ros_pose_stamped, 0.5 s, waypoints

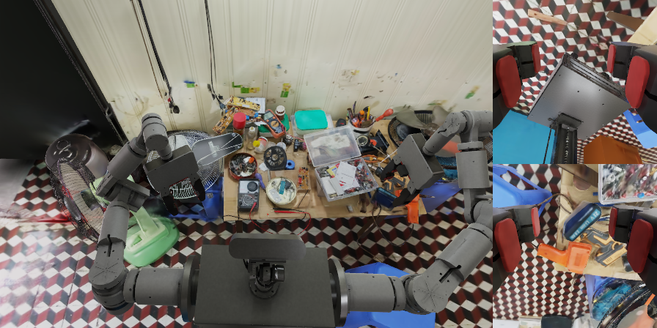R 455 -559 189, 1 1 -100, 98 20 1, 106. L 377 304 173, -16 -10 -98, 51 -86 0, 106. Camera -133 34 1333, 52 2 -85, 3 -100 -1
right_pose: {position: {x: 0.4553, y: -0.5594, z: 0.1891}, orientation: {x: 0.634, y: 0.773, z: 0.007, w: 0.003}}
right_gripper: {position: 0.1060}
left_pose: {position: {x: 0.3773, y: 0.3039, z: 0.1733}, orientation: {x: 0.961, y: 0.262, z: -0.089, w: 0.027}}
left_gripper: {position: 0.1060}

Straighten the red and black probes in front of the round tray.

right_pose: {position: {x: 0.4594, y: -0.5640, z: 0.1812}, orientation: {x: 0.635, y: 0.772, z: 0.006, w: 0.003}}
left_pose: {position: {x: 0.3770, y: 0.3044, z: 0.1730}, orientation: {x: 0.960, y: 0.263, z: -0.089, w: 0.027}}
